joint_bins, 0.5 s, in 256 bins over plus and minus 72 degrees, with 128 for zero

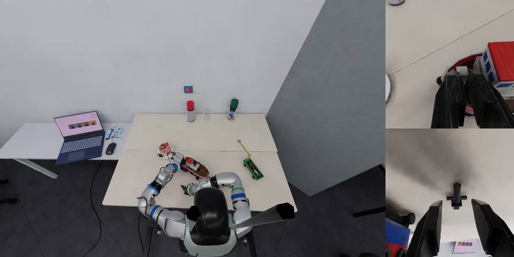R joints -90 -16 92 -4 -55 -24 51, 217 109 34, 30 36 -88, -77 63 0, 34. L joints -49 64 -39 -5 -70 32 -2, 384 127 114, 71 -49 -51, -57 -82 -1, 11. Camera -72 47 1008, 63 2 -78, 0 -100 -3

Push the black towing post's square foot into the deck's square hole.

131 132 131 135 125 129 126 104 128 128 128 128 128 128 128 0
